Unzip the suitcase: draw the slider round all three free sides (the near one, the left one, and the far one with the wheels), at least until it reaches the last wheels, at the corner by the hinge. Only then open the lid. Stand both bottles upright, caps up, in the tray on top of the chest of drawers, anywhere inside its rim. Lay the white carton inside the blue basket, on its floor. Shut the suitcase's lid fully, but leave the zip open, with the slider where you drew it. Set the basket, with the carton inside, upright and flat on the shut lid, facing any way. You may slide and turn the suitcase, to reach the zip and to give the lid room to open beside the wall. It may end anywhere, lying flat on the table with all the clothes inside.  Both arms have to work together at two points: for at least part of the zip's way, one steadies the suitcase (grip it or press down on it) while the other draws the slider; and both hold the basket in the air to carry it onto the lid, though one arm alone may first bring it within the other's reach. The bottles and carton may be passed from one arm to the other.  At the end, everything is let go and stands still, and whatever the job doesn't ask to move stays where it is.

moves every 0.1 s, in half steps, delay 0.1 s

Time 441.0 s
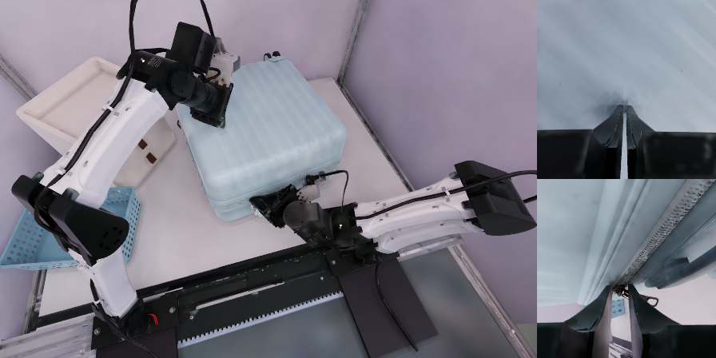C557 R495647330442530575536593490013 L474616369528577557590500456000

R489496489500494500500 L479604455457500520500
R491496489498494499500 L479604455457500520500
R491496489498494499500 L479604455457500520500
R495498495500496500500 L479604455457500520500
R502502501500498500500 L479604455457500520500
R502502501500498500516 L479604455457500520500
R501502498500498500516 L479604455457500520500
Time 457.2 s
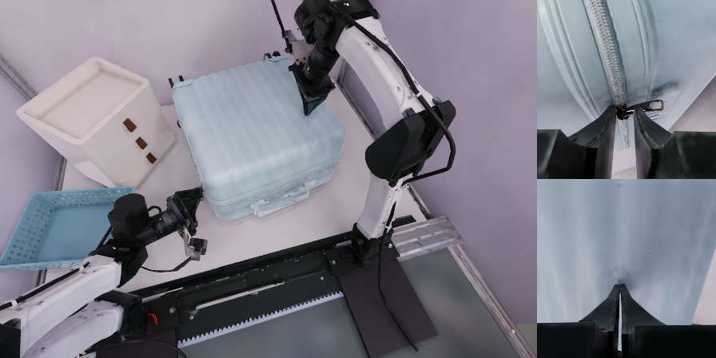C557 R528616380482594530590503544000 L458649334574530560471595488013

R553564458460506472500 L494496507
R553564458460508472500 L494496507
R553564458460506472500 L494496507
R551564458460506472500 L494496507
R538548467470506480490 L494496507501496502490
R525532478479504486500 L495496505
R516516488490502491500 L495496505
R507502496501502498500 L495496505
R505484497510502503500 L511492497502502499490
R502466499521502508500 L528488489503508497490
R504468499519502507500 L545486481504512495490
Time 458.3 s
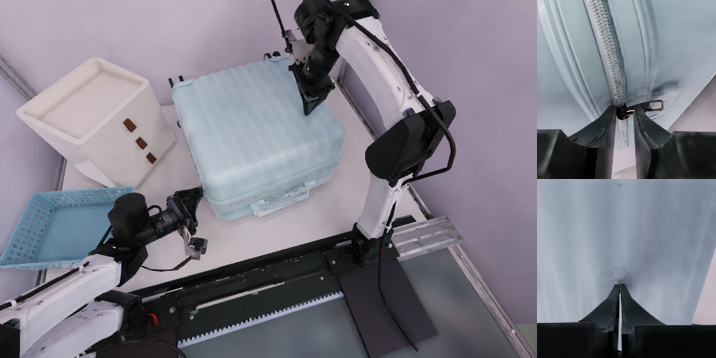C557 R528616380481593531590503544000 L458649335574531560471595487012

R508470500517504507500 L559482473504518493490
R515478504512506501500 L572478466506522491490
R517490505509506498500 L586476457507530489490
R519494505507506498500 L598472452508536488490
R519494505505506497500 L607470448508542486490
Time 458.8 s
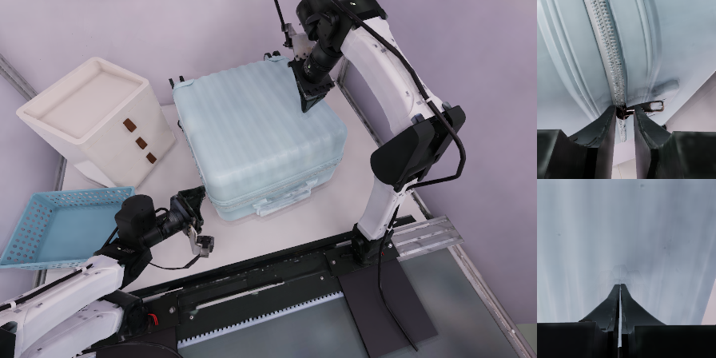C557 R526613379477591535589505546000 L460649335569532565471594485012

R520494503505506497500 L616468449509546484490
R522492504505508495500 L624466449509548482490
R522492504505508495500 L630464450509548484490
R522492504505508495500 L633464451509548484490
R522492504507508496500 L633462453507546483490
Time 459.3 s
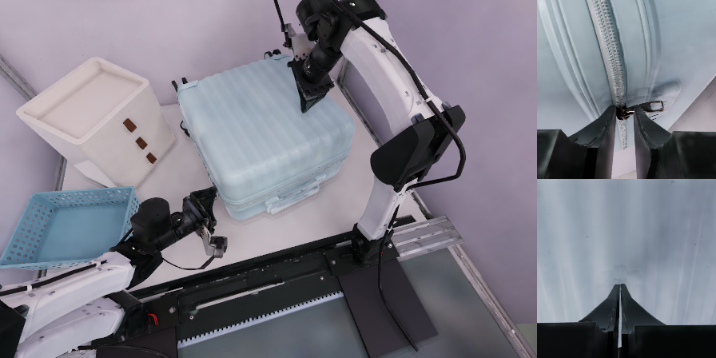C557 R525613379476591535589506546000 L469649335570530565473595485012

R522492504505508495500 L632462457507544483490
R522494504505508495500 L629462458507544483490
R522492504505508495500 L629462460507542483490
R522492504505508495500 L626462464507540481490
R522494504505508495500 L623460465507538481490
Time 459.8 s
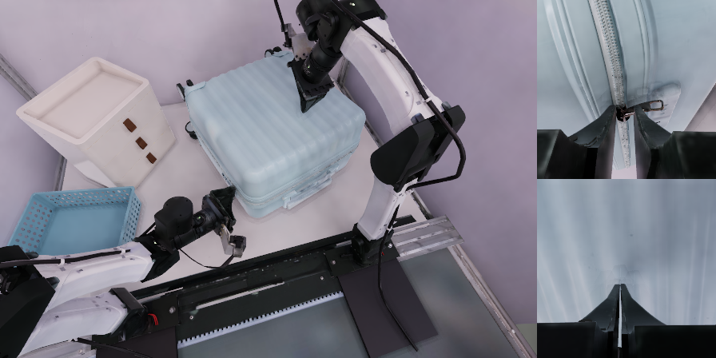C557 R525613379476591535589506546000 L481649335573529562474596485013

R522492504505508495500 L621460467507538481490
R522492504505508495500 L620460468507536481490
R522494504505508495500 L618462470507536483490
R522492504505508495500 L618462472507534483490
R522492504505508495500 L616462476507534483490
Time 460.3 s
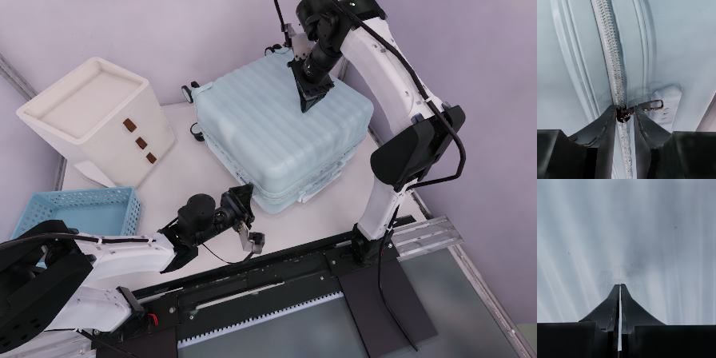C557 R525613379476591535589506546000 L493649337575527560477596486013

R522494504505508495500 L614462477507534483490
R522494504505508495500 L613462479507532483490
R522492504505508495500 L611464480507532483490
R522494504505508495500 L609464482507530483490
R522492504505508495500 L608464486506530485490
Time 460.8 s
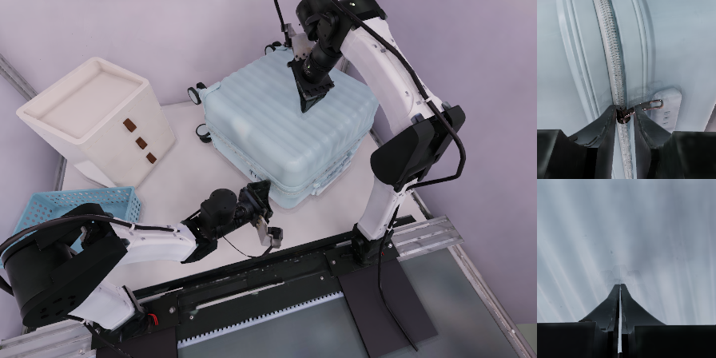C557 R525613379476591535589506546000 L505649341577526558479597486013

R522492504505508495500 L605464487506530485490
R522492504505508495500 L602466490508528486490
R522492504505508495500 L598468491508528486490
R522494504505508495500 L592468488508528488490
R522492504505506495500 L581468483508526488490
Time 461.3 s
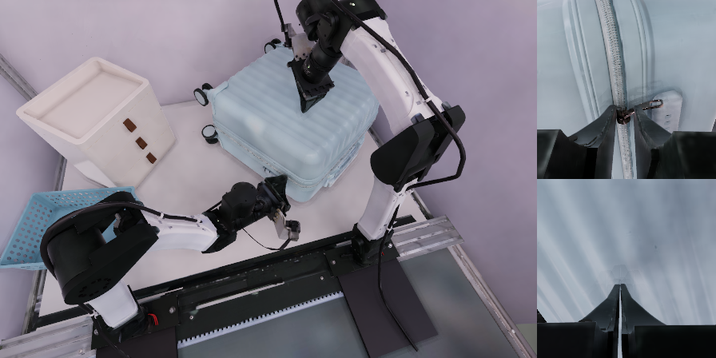C557 R525613379476591535589506546000 L517649345580523556481597486013

R520494503505506495500 L566468477507526489490
R520494503505506495500 L553470471507524489490
R520494503505506497500 L548470469507524489490
R520494503505506497500 L546470469507524489490
R520494503505506497500 L545478465504526493490
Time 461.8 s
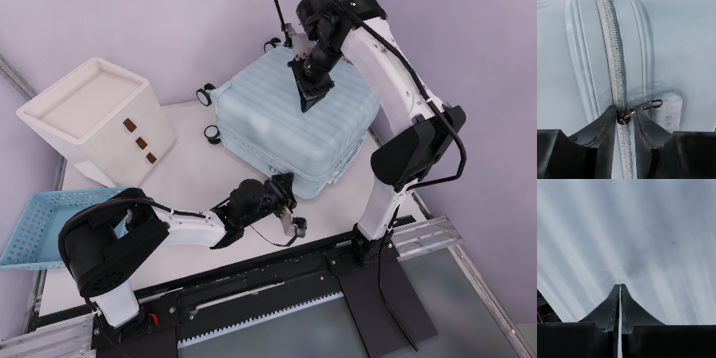C557 R526613379476590535589506546000 L520649346580523555482597486013

R520496503505506497500 L545484463504526495490
R519498505505506497500 L544488460502526494490
R517498505503506497500 L543494456499528496490
R513498506503506497500 L544500454499528498490
R512498508503506497500 L542506451496528499490
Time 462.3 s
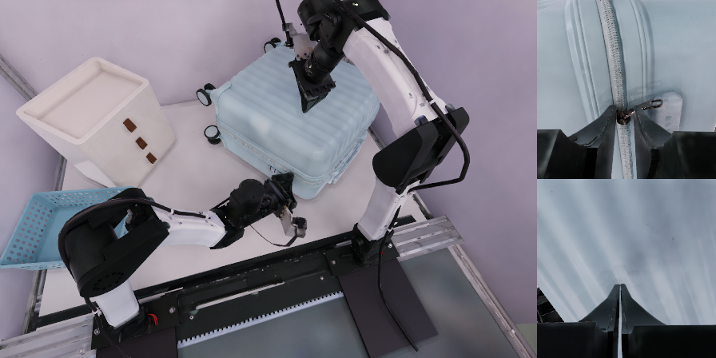C557 R526612379476590536589505546000 L520649346580523555482597486013

R512498508503504497500 L542508451496528499490
R514498508503504497500 L542508451496528499490
R512498508503504497500 L542508451496528499490
R512498508503506497500 L542508453496528499490
R512498508503506497500 L542508453496528499490
R512498508503506497500 L542508453496528499490
R512498508503504497500 L542508451496528499490
R512498508503504497500 L542508451496528499490
R511498505 L542508451496528499490
R511498505 L542508453496528499490
R511498505 L542508453496528499490
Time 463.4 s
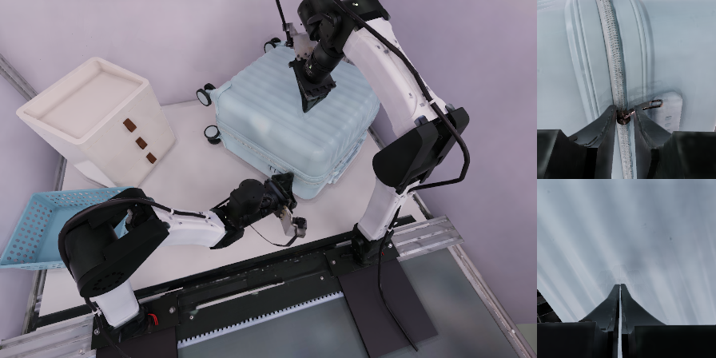C557 R526612379477590536589504546000 L520649346580523555482597486013

R509498505 L539508457496528499490
R509498505 L539508457496528499490
R509498505 L539508457496528499490
R509498505 L539506457496528499490
R509498505 L539508457496528499490
R509498505 L539508457496528499490
R507498504 L539508457496528499490
R503498503 L539508457496528499490
L539508457496528499490
L539508457496528499490
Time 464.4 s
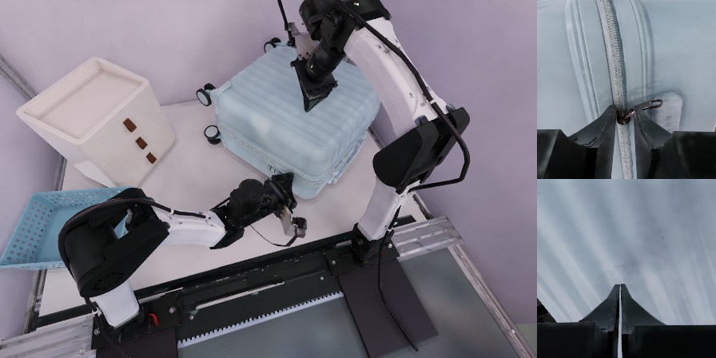C557 R528612379478590537590503544000 L520649346580523555482597486013

L539508457496528499490
L492506500501506502490
L447506544504486507490
L418508565506480508490
L395508581506476508490
L370508597506470510490
L355506606506466510490
L352506603506464510490
L353506599506464510490
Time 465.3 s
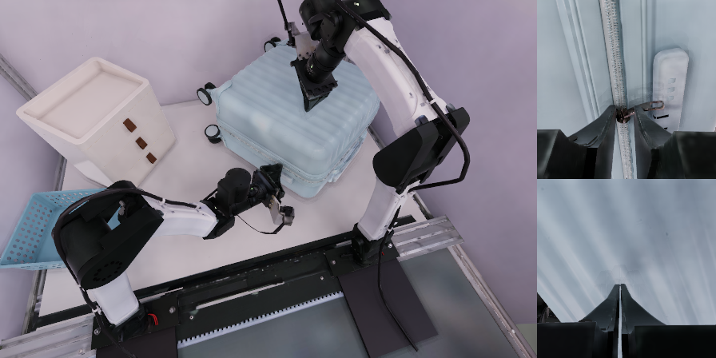C557 R528612380478590537590503544000 L511649355579523557482597486013

L354506595506466510490
L354504593506466510490
L354504593508466510490
L354504593508466510490
L354502593508466510490
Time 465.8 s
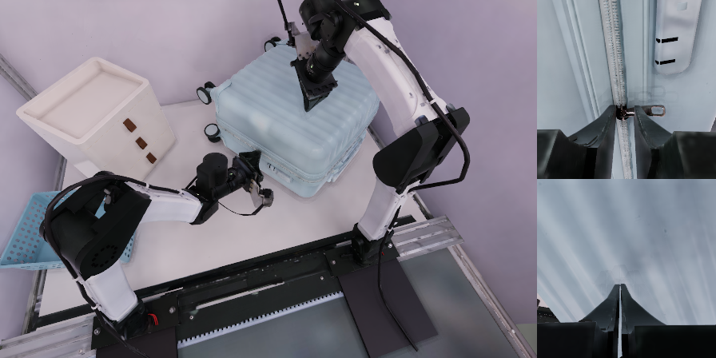C557 R528612380478590537590503544000 L496649368575523562482597486013

L354502595508464510490
L352502595508464510490
L350500594508464510490
L351500592506464510490
L354500589506464510490
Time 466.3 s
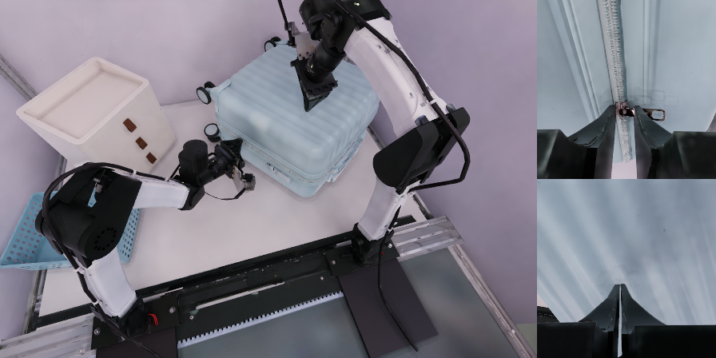C557 R528612380478590538590503544000 L481649380570522567482597486013

L363500579506464510490
L369500570508466510490
L389500557506484510490
L404498548506504508490
L433508517500506506490
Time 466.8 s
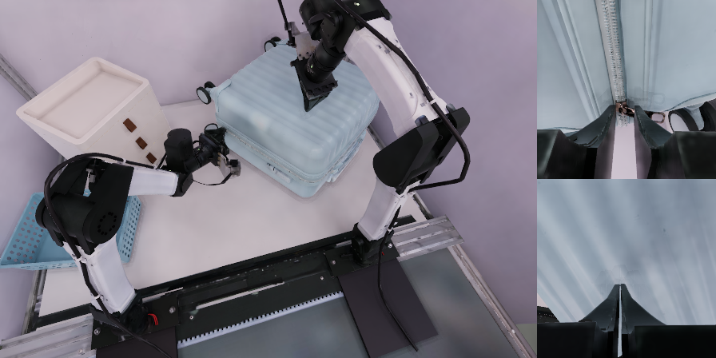C557 R528612380478590538590503544000 L468649391565522573482597486013

L461516483496500505490
L487522455493494504490
L498530437490490506490
L507536421484492504490
L516540411481494503490
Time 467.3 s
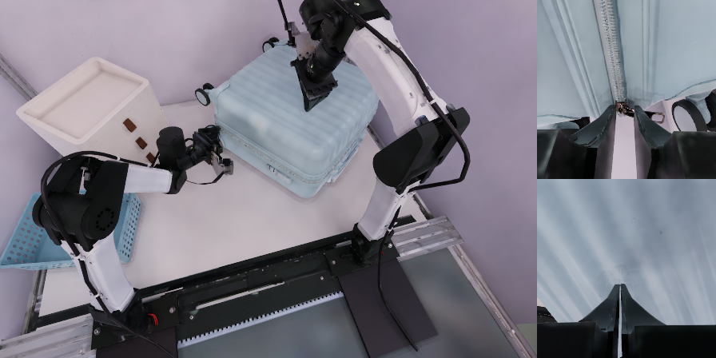C557 R528612380478590538590503544000 L464649391565522573482597487013

L516540403481500501490
L514540394479506501490
L516540386480510499490
L519540383480514499490
L524540380480516499490
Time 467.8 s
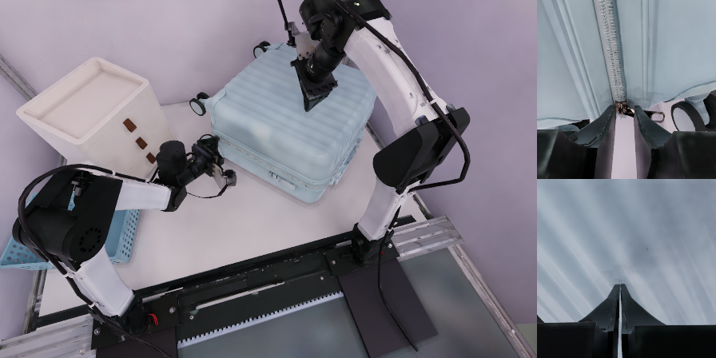C557 R528612380478590538590503544000 L464649379560523577482597485013

L528540381480516499490
L531540380480518499490
L535538379480518497490
L540538376480520497490
L542538375482522497490
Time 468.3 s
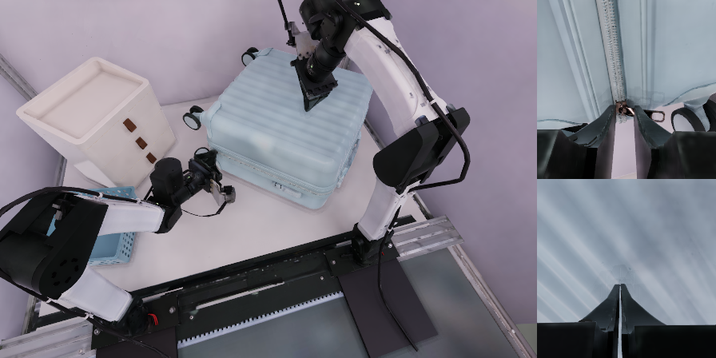C557 R528612380478590538590503544000 L464649366560524577484597482013

R500510500 L546538376482524497490
R500518500 L548538376482524497490
R503528497496500499500 L542538398482524497490
R505540491493500496500 L539538419484524500490
R508548486486500492500 L533538439485524500490
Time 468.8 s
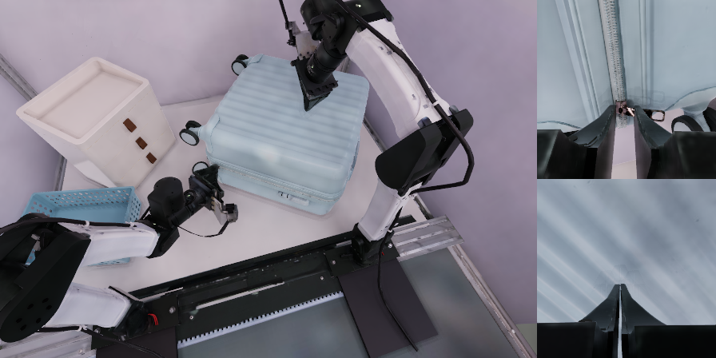C557 R528612380477589539590503544000 L467649353560524576485597481013

R512552480480500488500 L531536446485524500490
R516552473475502485500 L522518465494516500490
R522558465467502483500 L513500483500508500490
R527568453459502476500 L513500483500508500490
R533576449453502473500 L513500481500508500490
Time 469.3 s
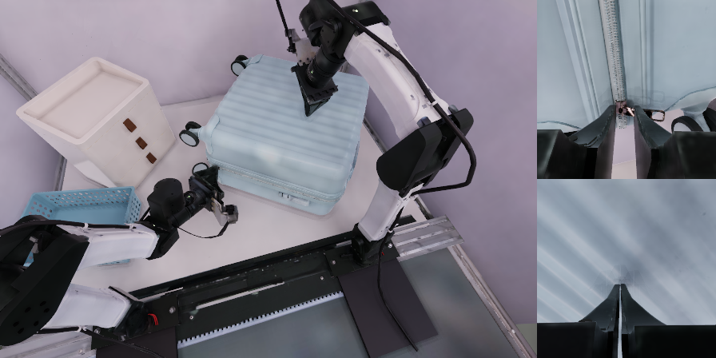C557 R529615378480591535590503544000 L467649353560524576486597481013

R526570457459500476500 L516500479501510498490
R528566460461502477500 L516502479501510498490
R525566461461502477500 L515500481501510498490
R525566461463500477500 L516500479501510498490
R525566463463500477500 L516500479500510500490
R525566463462500479500 L516500479500510500490
R525566461463502477500 L515500481501510498490
R525566461463502477500 L516500479501510498490
R525566461463500477500 L516500479500510500490
R525566461463500477500 L518500480500510500490
R526566459461502477500 L516502479500510500490
R526566459461502477500 L515500481501510498490
R527566462463502477500 L516502479501510498490
R526566464463502477500 L516502479500510500490
R525566463462502479500 L516500479501510498490
R525566461463500477500 L516500479501510498490
R525566461463500477500 L516500479501510498490
R525566461463500477500 L516500479500510500490
R525566461463502477500 L516500479500510500490
R526566459461502477500 L516500479501510498490
R526566459461502477500 L516502479500510500490
R527566462463502477500 L515500481500510500490
R525566463463502477500 L516500479501510498490
R525566463463500477500 L516502479501510498490
R525566461463500477500 L516502479500510500490
R527566462463502477500 L510500486500506500490
R525566461462502479500 L505500491500504500490
R527566462463502477500 L502500494500502500490
R525566461461500477500 L501500498500500500490
R526566459461500477500 L501500498500500500514
R525566461463500477500 L501500496500500500509
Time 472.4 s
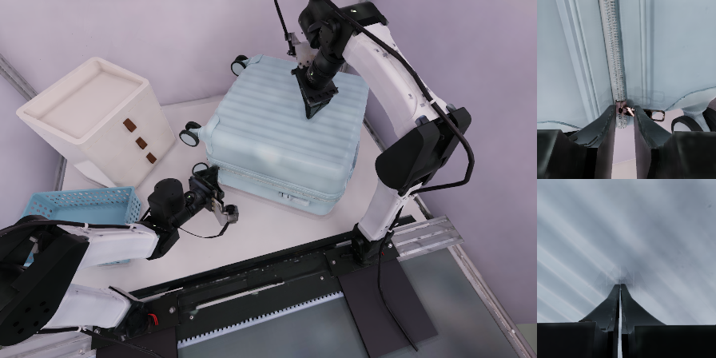C557 R529616377481592533590503544000 L467649353560524576486597481013

R525566461462502479500 L501500496500500500508
R525566461462502479500 L506500493
R525566461462502479500 L510500492500508500500
R526566459463500477500 L513500491500508500500
R526566459463500477500 L513500491500508500500
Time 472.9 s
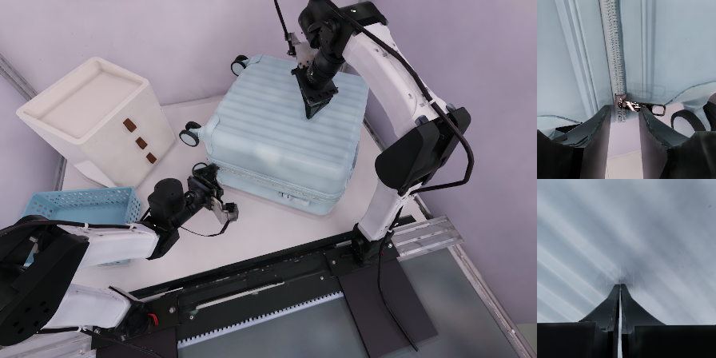C557 R529616377481592533590503544000 L465649354557524579486597480022

R526566459463500477500 L518502495500508500500
R526566459463502477500 L523502498500510500500
R525566461462502479500 L523502498500510500500
R526566459462502479500 L522500496502510501500
R526566459463500477500 L522500494502510501500
R524566459463500477500 L522500494502510501500
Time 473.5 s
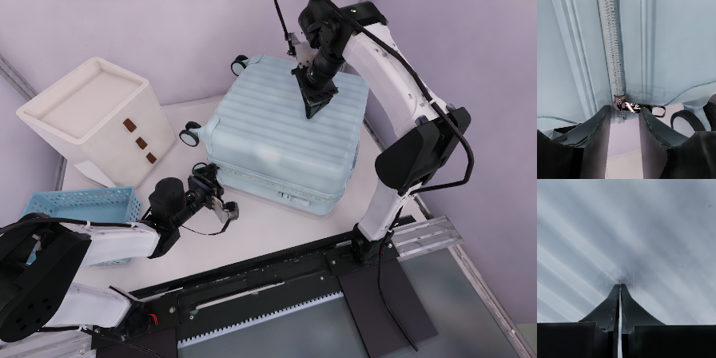C557 R529616377481592533590503544000 L465649354556524579486597480022

R526566459463500477500 L522500494502510501500
R528566460463502477500 L522500494500510500500
R528566460463502477500 L522500494500512500500
R526566459462502479500 L522500494500512500500
R526566459463500477500 L522500494500512500500
R526566459463500477500 L522498489500510500500
R526566459463500477500 L520498487502510501500
R525566461462502479500 L520498487500510500500
R528566460462502479500 L520498487500512500500
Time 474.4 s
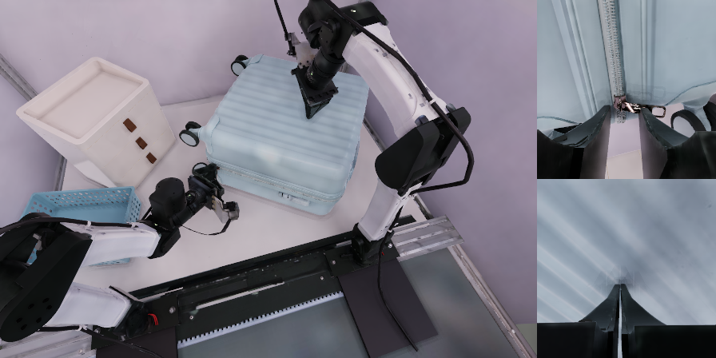C557 R529616377481592533590503544000 L465649354556524579486597480022

R526566459462502479500 L520498487500512500500
R524566459463500477500 L522498487500512500500
R524566459463500477500 L520498487500512500500
R526566459463500477500 L520498487500510500500
R527566462463502477500 L520498487500512500500
R527566462463502477500 L520498487500512500500
R526566459462502479500 L512498485500512500500
R526566459463500477500 L506500485500512500500
R526566459463500477500 L506500485500512500500
R526566459463500477500 L511498482500512500500
R526566459463502477500 L518498480502510501500
R526566459462502479500 L517498482502510501500
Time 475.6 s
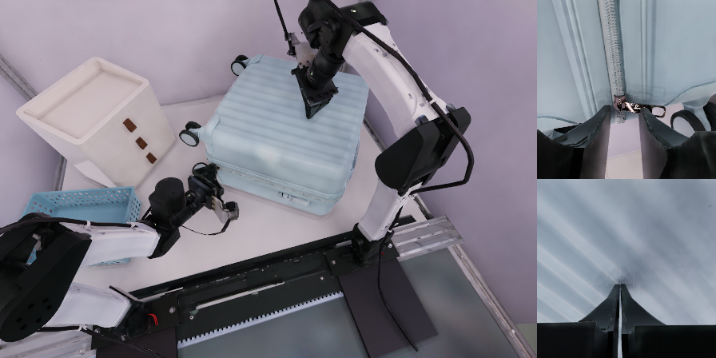C557 R529616377481592533590503544000 L465649354556524579486597480022

R526566459462502479500 L517498482502510501500
R527566462463502477500 L519498482500510500500
R526566459463500477500 L523498483500510500500
R526566459463500477500 L523498485502510501500
R526566459463500477500 L520498487500510500500
R526566459463502477500 L520498489500512500500
R526566459462502479500 L520498489500512500500
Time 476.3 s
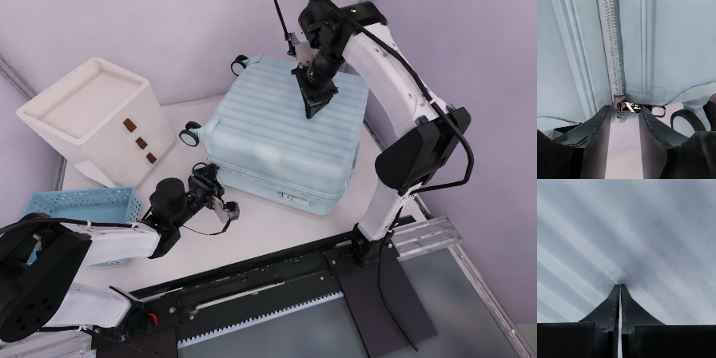C557 R529616377481592533590503544000 L465649354555525580486597480021

R528566460463502477500 L522498487500512500500
R528566460463502477500 L522498487500512500500
R526566459463500477500 L522498487500512500500
R526566459463500477500 L522498487500512500500
R526566459463500477500 L522498487500512500500
R526566459462502479500 L522498487500512500500
R527566462462502479500 L520498489502510501500
R526566459462502479500 L517498490500510500500
R524566459463500477500 L517498490500510500500
R524566459463500477500 L517498490500510500500
R526566459463500477500 L517498490502510501500
R528566460463502477500 L517498490500510500500
R527566462463502477500 L517498490502510501500
R526566459463502477500 L517498490502510501500
R526566459463500477500 L517498490502510501500
R526566459463500477500 L517498490502510501500
R527566462463502477500 L517498490502510501500
R527566462463502477500 L515498490502508501500
R527566462463502477500 L508498479500508500500
R528566460463502477500 L500498471501508498500
R526566459463500477500 L496498468501508498500
R526566459463500477500 L495502472
R526566459463500477500 L493506481
R527566462463502477500 L493510494
R527566462462502479500 L491510504499494502500
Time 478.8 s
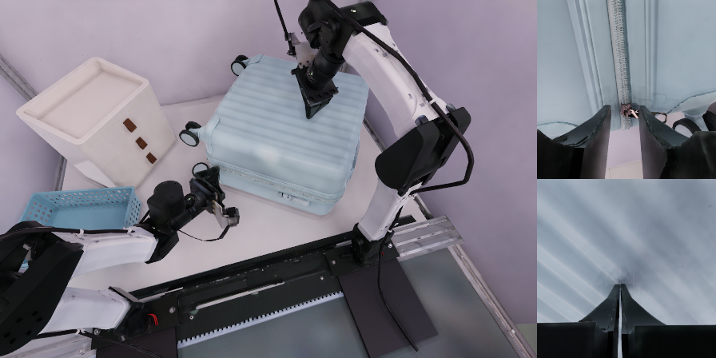C557 R529616377481592533590503544000 L469647350562523575486597481021

R528566460462502479500 L484510506499492502500
R526566459463500477500 L484510512499490502500
R524566459463500477500 L485508519499490502500
R524566459462500479500 L485508519499490502500
R526566459462502479500 L484502521502490501500
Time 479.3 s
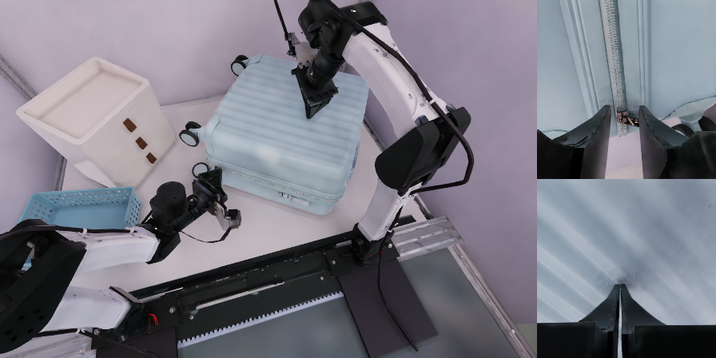C557 R529616377481592533590503544000 L470649350562524574486597480021

R528566460462502479500 L485500519502490501500
R526566459462500479500 L483500516502490501500
R524566459463500477500 L481498516504490501500
R524566459462500479500 L482496514504490501500
R524566459462500479500 L482498514504490501500
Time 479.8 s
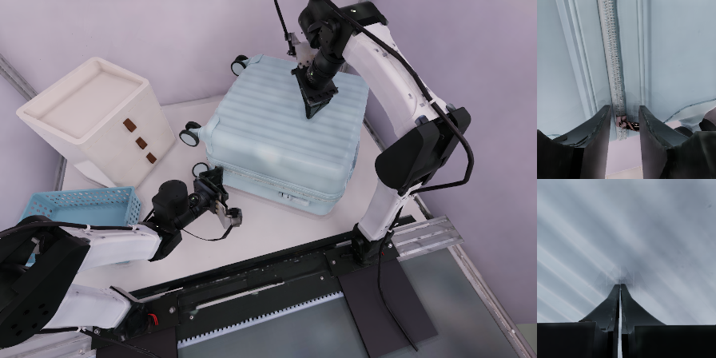C557 R529616377481592533590503544000 L471649351562525574485597480021

R526566459463502477500 L482498514504490501500
R526566459462500479500 L482498514504490501500
R526566459462500479500 L482498514504490501500
R526566459463502477500 L482496514504490501500
R524566459462500479500 L482494514504492501500
R524566459462500479500 L482492512504492499500
R528566460463502477500 L485492510504492499500
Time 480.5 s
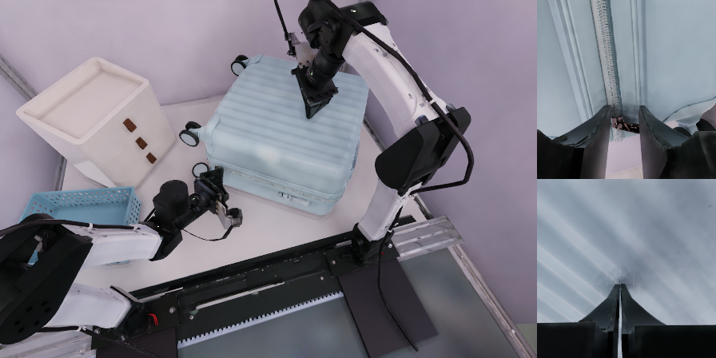C557 R529616377481592533590503544000 L471650351562525574485597479021

R524566459462500479500 L482492512504492499500
R526566459462500479500 L483494510502492501500
R526566459463500477500 L483494510502492501500
R524566459462500479500 L483494510502492501500
R524566459462500479500 L483496510502492501500
R526566459462502479500 L483496510502492501500
R524566459462500479500 L481496509502492501500
R524566459462500479500 L483496510502492501500
R524566459462500479500 L483496510502492501500
R524566459462500479500 L481496509502492501500
R524566459462500479500 L481496509502492501500
R524566459462500479500 L483496510502492501500
R524566459462500479500 L481496509502492501500
R524566459462500479500 L481496509502492501500
R526566459462500479500 L476496512502490501500
R524566459462500479500 L471496515502488501500
R524566459462500479500 L468496518502488501500
R524566459462500479500 L471496515502488501500
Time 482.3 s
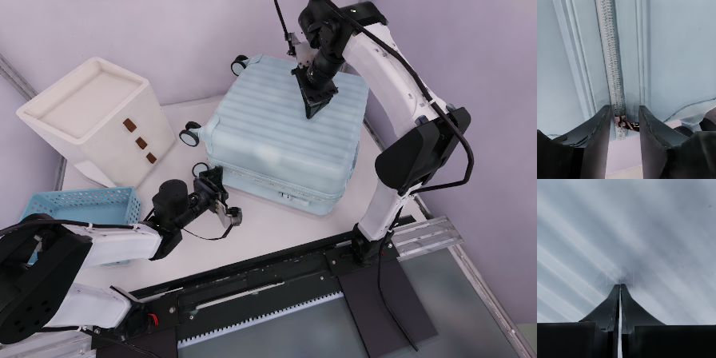C557 R529616377481592533590503544000 L470649352562525575485597480021

R524566459462500479500 L476496512502490501500
R524566459462500479500 L478496513502490501500
R524566459462500479500 L478496511502490501500
R524566459462500479500 L478496511502490501500
R524566459462500479500 L478496511502490501500
R524566459462500479500 L478496511502490501500
R524566459462500479500 L478496511502490501500
R524566459462500479500 L480496511502492501500
R524566459462500479500 L481496509502492501500
R524566459462500479500 L483496510502492501500
R524566459462500479500 L485496508502492501500
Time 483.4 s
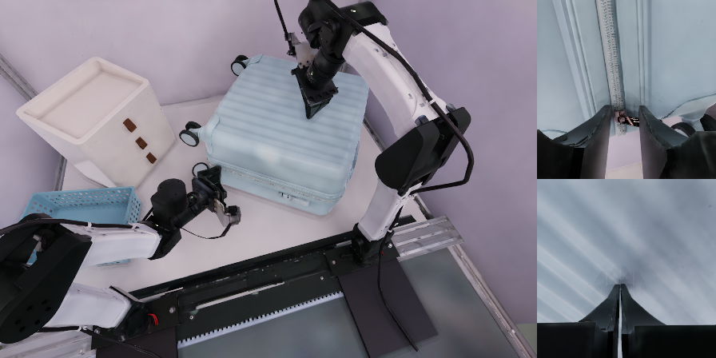C557 R529616377481592533590503544000 L469649352561525575486597480021

R524566459462500479500 L485496508502494501500
R524566459462500479500 L485496508502494501495
R524566459462500479500 L485496508502494501495
R524566459462500479500 L486498507502494501490
R526566459462500479500 L488500507500494500491
R524566459462500479500 L488500505500494500492
R524566459462500479500 L490498506500494500494
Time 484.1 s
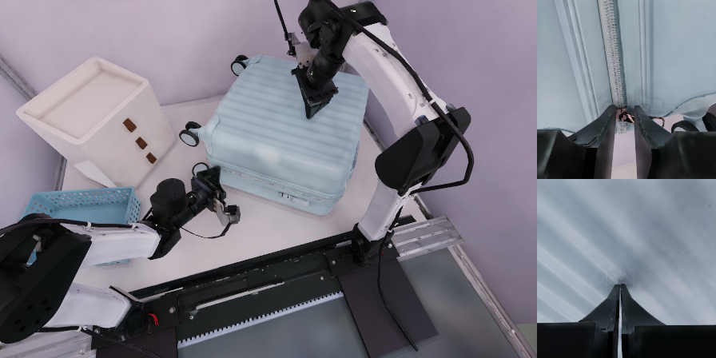C557 R529616377481592533590503544000 L468649353561524576485597481013

R524566459462500479500 L488500505500494500495
R524566459462500479500 L488500505500494500495
R524566459462500479500 L490500506500494500505
R524566459462500479500 L490500506
R524566459462500479500 L490498506500494500500
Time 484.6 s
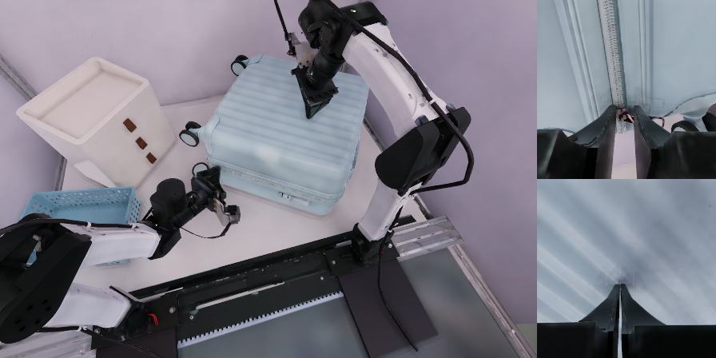C557 R529616377481592533590503544000 L468649353561524576485597481013

R524566459462500479500 L488500505
R524566459462500479500 L490500506
R524566459462500479500 L490500506
R524566459462500479500 L490498506
R524566459462500479500 L490498506
R524566459462500479500 L488498505500494500500
R526566459462500479500 L488500505
R524566459462500479500 L490498506
R524566459462500479500 L490498506
R524566459462500479500 L490500506
R524566459462500479500 L488500505
R524566459462500479500 L490500506
R524566459462500479500 L490500506
R524566459462500479500 L490498506
R524566459462500479500 L490498506
R526566459462500479500 L490498506
R524566459462500479500 L488500505
R524566459462500479500 L488500505
R524566459462500479500 L490500506
R524566459462500479500 L490500506
R524566459462500479500 L490498506
R524566459462500479500 L490500506
R524566459462500479500 L473498509508506488500
R524566459462500479500 L457498513515520475500
R524566459462500479500 L440496523519518476500
R524566459462500479500 L428494528519510484500
R524566457460500479500 L435494526512504493500
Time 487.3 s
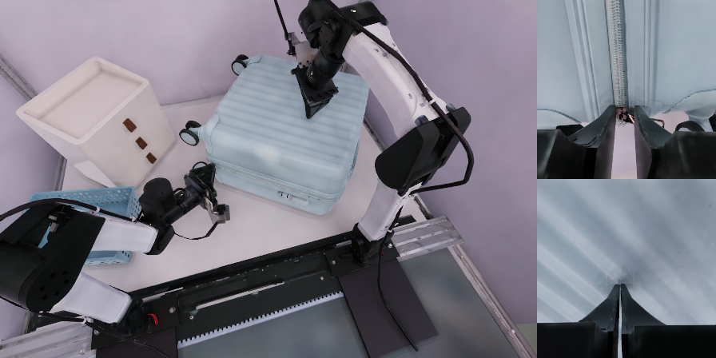C557 R529616377481592533590503544000 L463649356568514572492599487013

R524566457460500479500 L442494524509504496500
R524566459460500479500 L444494524511504499500
R524566459462500479500 L443492528511504499500
R524566459462500479500 L444492530513506499500
R523566461462500479500 L448492531513506499500
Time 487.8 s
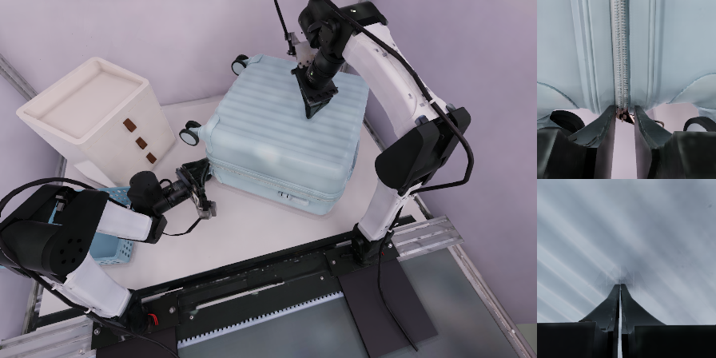C557 R529616377481592533590503544000 L459649359577509563495600491013

R524566459462500479500 L448492538513506499500
R524566457460500479500 L450492538511508499500
R524566459460500479500 L454492539511510499500
R524566457460500479500 L458492540509512498500
R524566459462500479500 L464492542509512496500
